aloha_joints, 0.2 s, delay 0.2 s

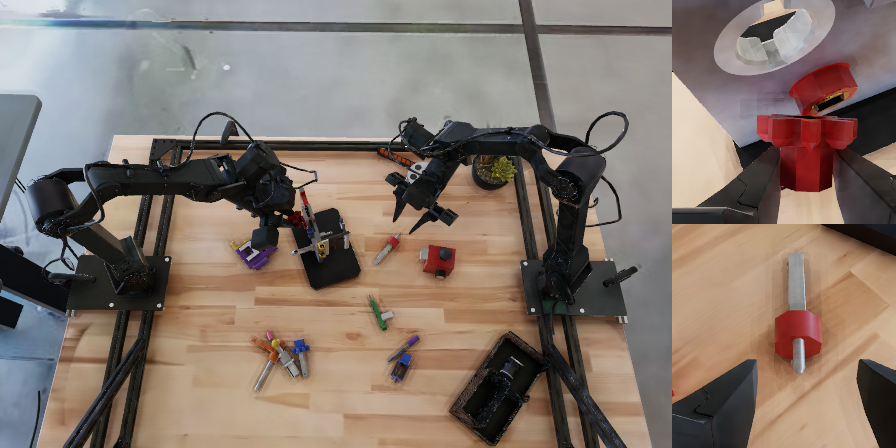R joints -43 113 68 -47 -44 -94, 138 -135 51, -53 44 -72, 64 77 1, 41. L joints 31 88 46 -15 20 27, 132 121 83, -4 -61 -79, -100 5 1, 20. Camera -300 14 1030, 41 1 -91, 1 -100 0
[0.539, 1.538, 0.808, -0.266, 0.350, 0.478, 0.25, -0.744, 1.968, 1.186, -0.825, -0.763, -1.647, 0.52]

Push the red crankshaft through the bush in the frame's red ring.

[0.539, 1.538, 0.808, -0.266, 0.350, 0.478, 0.00, -0.734, 1.973, 1.179, -0.808, -0.763, -1.626, 0.53]
